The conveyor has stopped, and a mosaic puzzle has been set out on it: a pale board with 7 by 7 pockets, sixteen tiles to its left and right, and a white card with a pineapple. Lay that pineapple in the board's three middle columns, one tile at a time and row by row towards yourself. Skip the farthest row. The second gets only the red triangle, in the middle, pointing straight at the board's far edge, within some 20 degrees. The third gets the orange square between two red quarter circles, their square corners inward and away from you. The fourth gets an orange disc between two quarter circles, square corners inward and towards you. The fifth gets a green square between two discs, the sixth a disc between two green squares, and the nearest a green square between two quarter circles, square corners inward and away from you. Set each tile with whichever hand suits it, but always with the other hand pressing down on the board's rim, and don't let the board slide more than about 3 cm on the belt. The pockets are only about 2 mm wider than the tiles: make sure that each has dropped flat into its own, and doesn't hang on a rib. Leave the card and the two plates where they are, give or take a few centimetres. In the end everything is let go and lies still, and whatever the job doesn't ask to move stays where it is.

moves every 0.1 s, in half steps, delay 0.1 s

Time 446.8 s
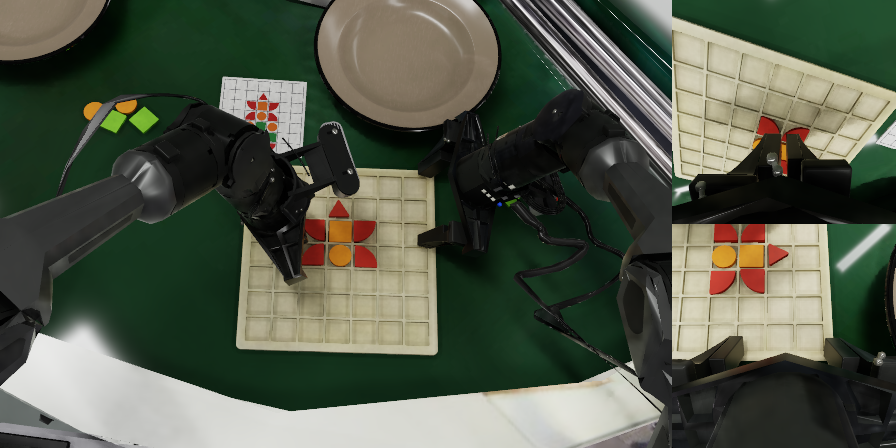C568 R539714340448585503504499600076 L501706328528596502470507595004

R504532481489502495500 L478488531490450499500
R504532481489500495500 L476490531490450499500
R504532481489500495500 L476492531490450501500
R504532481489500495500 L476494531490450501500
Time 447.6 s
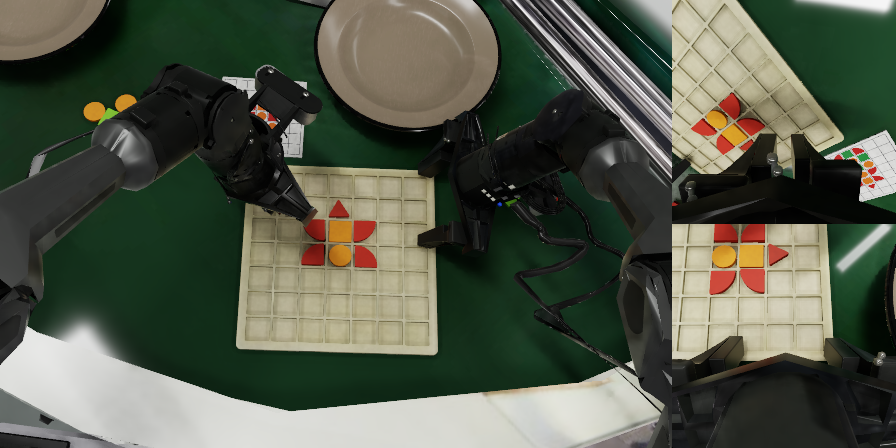C568 R539714340448585503504499600076 L494703336525597506424516563013

R504532481489500495500 L474496532490450501500
R504532481489500495500 L474496532492450501500
R504532481489500495500 L474496532492450501500
R504532481489500495500 L474496532492450501500
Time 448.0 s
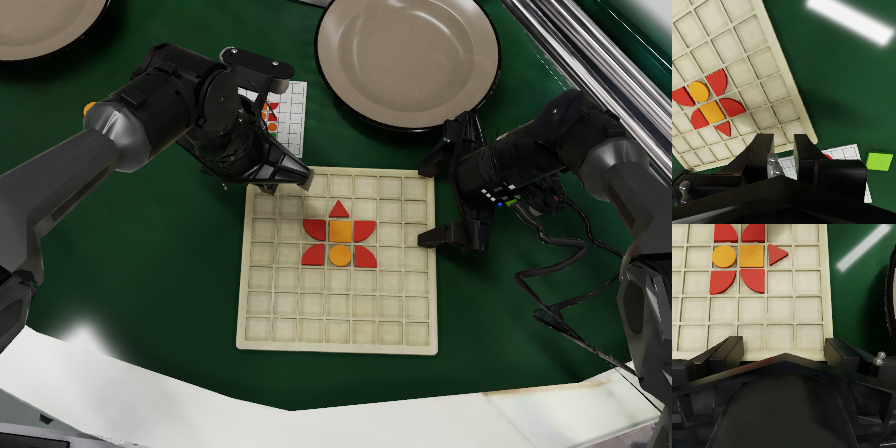C568 R539714340448585503504499600076 L491702341522597507409518538016

R504532481489500495500 L474496532492450501500
R504532481489500495500 L472498532492450501506
R504532481489500495500 L472498530492450501506
R504532481489500495500 L472498530494450501505
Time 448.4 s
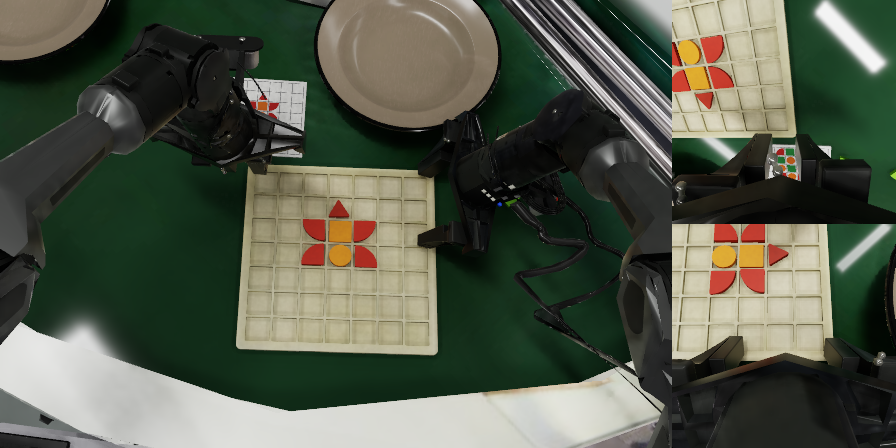C568 R539714340448585503504499600076 L488702345520598508402519511020

R504532481489500495500 L472496530494450501500
R504532481489500495500 L472496530494450501500
R504532481489500495500 L472496530494450501500
R504532481489500495500 L470498530494450503505
